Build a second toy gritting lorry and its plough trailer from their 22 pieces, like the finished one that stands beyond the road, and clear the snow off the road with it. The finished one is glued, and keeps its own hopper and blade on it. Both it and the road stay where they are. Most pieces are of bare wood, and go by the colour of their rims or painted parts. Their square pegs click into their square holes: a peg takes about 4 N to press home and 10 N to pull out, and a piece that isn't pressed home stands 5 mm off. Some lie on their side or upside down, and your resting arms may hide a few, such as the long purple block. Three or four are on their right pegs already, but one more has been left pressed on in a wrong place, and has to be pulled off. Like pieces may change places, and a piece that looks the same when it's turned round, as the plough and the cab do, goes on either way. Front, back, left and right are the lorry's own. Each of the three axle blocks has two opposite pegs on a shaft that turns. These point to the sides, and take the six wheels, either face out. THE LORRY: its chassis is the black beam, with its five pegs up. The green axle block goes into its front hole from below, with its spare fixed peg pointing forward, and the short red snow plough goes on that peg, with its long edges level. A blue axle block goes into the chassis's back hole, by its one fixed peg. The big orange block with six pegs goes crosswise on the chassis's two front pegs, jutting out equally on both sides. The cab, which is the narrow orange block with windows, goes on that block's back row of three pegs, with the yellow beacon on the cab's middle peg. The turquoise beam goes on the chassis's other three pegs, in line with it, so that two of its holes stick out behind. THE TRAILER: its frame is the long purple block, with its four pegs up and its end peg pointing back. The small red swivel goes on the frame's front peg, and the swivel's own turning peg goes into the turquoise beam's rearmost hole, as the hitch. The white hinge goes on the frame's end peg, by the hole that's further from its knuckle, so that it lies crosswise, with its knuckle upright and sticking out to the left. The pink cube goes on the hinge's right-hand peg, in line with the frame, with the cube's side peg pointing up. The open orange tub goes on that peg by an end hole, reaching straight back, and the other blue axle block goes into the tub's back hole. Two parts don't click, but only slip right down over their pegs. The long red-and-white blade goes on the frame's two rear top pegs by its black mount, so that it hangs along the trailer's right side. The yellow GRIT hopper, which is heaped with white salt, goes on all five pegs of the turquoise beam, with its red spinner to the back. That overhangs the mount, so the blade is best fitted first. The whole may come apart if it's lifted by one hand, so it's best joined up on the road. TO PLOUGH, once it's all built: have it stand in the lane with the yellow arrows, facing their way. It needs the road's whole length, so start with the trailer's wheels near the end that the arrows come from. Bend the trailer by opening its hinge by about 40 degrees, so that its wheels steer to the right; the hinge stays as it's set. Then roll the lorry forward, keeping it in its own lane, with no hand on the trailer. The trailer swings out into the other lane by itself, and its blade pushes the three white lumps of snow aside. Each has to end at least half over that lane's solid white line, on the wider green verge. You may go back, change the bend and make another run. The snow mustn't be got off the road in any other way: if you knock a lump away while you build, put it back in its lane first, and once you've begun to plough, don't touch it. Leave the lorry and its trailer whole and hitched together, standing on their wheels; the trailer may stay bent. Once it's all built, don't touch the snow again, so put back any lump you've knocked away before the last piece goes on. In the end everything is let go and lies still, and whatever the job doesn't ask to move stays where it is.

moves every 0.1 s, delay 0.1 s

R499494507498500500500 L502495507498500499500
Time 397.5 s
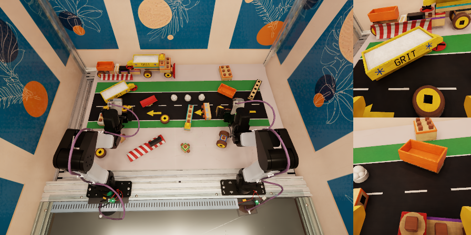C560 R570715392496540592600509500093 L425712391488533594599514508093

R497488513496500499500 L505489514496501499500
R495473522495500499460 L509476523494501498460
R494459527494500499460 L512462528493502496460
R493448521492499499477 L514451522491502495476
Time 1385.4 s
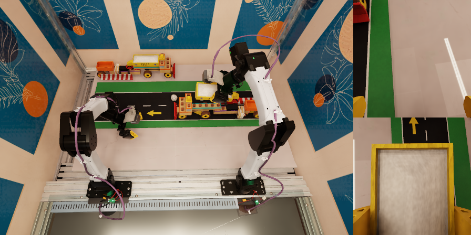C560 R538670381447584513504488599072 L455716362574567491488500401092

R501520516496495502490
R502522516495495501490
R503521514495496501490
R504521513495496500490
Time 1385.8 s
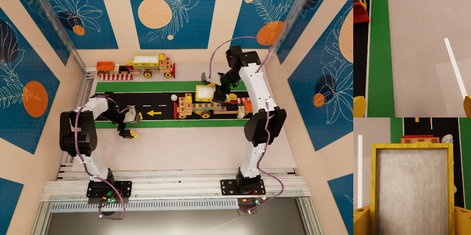C560 R538682388449586504502497600072 L455716362574567491488500401092

R504519509496497500490
R504514508497497500490
R503510507499497501490
R503507506500497502490
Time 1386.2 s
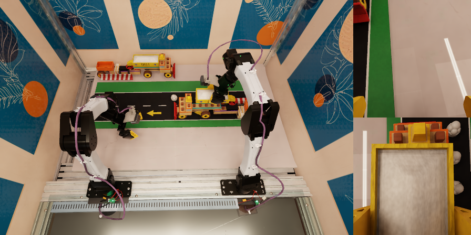C560 R540691391451587498500503600072 L455716362574567491488500401092

R502503506
R502501505501498502490
R501500502
R500500500
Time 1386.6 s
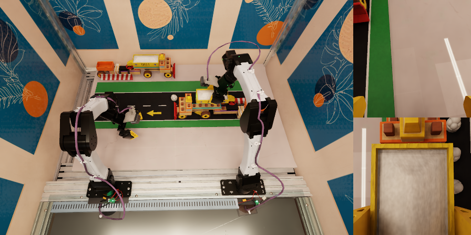C560 R540694394452588498499502600072 L455716362574567491488500401092

R499500499
R498502497499499503490
R498502496499499503490
R498500495499499502490
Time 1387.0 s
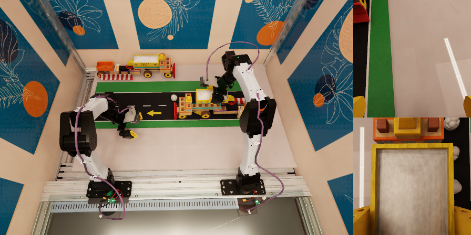C560 R540696395452588498499501600072 L455716362574567491488500401092

R498497495499499503490
R498495495499499503490
R498495494499499503490
R498494493498499503490
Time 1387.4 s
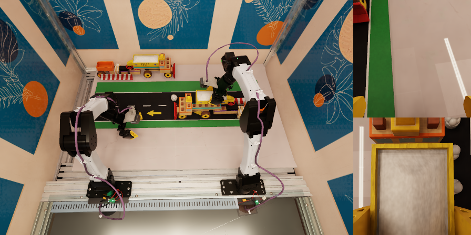C560 R540697395452588499499501600072 L455716362574567491488500401092

R498494493498499503490
R498493493498499503490
R498493493498499503490
R498493493498499503490
R498493493498498503490
R498493493498499503490
R498493493498499503490
R498493493498499503490
R498493493498499503490
R498493493498499503490
R498493493498499503490
R498493494499499503490
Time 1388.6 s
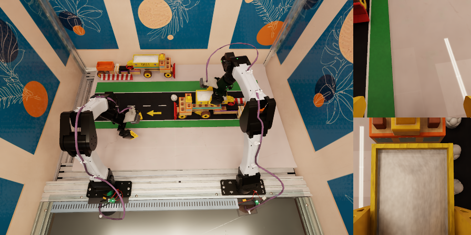C560 R540698395452588498499501600072 L455716362574567491488500401092

R498493496
R499494497
R499494498
R499494498
